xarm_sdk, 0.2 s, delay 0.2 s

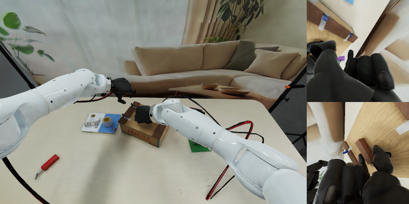R 570 40 113, 32 -5 -95, -43 -90 -9, 38, tips -11 -129 194, -9 -175 193, -20 -127 109, -5 -129 101, 11 -125 93. L 629 137 195, -9 -22 -97, 86 -51 3, 39, tips -30 112 192, -30 159 187, -33 122 110, -15 126 104, -3 128 97. Camera 82 -11 704, 72 1 -70, 0 -100 -1
right.set_servo_cartesian([570.0, 40.2, 113.0, -174.4, -17.9, -27.6])
right.set_gripper_position(337)
right.move_thumb(-11.2, -129.2, 194.2)
right.move_index(-9.3, -174.8, 193.1)
right.move_middle(-19.6, -127.0, 109.5)
right.move_ring(-4.9, -129.2, 101.3)
right.move_little(11.0, -124.5, 92.6)
left.set_servo_cartesian([629.3, 137.0, 194.7, 178.3, 13.6, 59.1])
left.set_gripper_position(345)
left.move_thumb(-29.8, 112.0, 191.6)
left.move_index(-29.6, 159.0, 187.3)
left.move_middle(-33.4, 122.1, 109.9)
left.move_ring(-14.8, 125.9, 104.4)
left.move_little(-2.9, 128.2, 97.2)

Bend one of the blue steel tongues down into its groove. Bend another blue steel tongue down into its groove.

right.set_servo_cartesian([557.1, 22.3, 151.4, -171.1, -16.1, -36.8])
right.set_gripper_position(374)
right.move_index(-9.2, -174.7, 193.0)
right.move_middle(-19.7, -127.1, 109.4)
right.move_ring(-5.0, -129.3, 101.2)
right.move_little(10.9, -124.6, 92.5)
left.set_servo_cartesian([662.7, 136.8, 177.2, 169.8, 6.7, 62.2])
left.set_gripper_position(375)
left.move_thumb(-29.6, 112.2, 191.5)
left.move_index(-29.5, 158.9, 187.2)
left.move_middle(-33.5, 122.1, 109.8)
